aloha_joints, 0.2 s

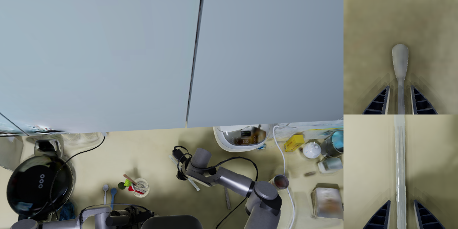R joints -54 -45 58 -96 125 -72 113, 405 -113 29, 21 15 -97, 59 -81 0, 28. L joints -36 70 -77 -134 37 42 87, 193 89 22, 9 -49 -87, -98 -18 0, 26. Camera 70 -25 1315, 46 -3 -89, -6 -100 0
[-0.634, 1.216, -1.347, -2.331, 0.654, 0.732, 1.524, 0.26, -0.946, -0.777, 1.014, -1.680, 2.176, -1.260, 1.976, 0.28]

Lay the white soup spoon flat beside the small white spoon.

[-0.628, 1.202, -1.357, -2.307, 0.648, 0.719, 1.539, 0.25, -0.946, -0.777, 1.014, -1.680, 2.176, -1.260, 1.976, 0.28]
